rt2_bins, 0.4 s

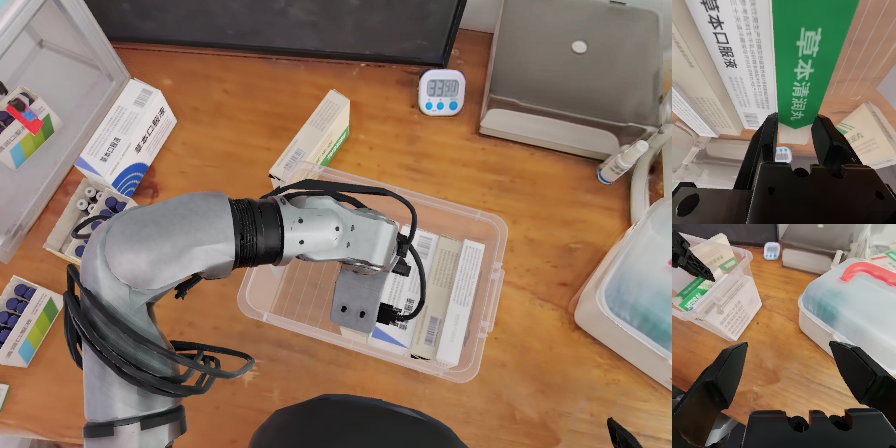R 172 -269 190, 72 36 -59, 40 -92 -8, 82. L 302 24 102, 26 -8 -96, 6 100 -7, 32. Camera 111 31 722, 32 8 -94, 23 -97 0

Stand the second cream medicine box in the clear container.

0 128 128 128 128 128 128 0 128 128 128 128 128 128 255
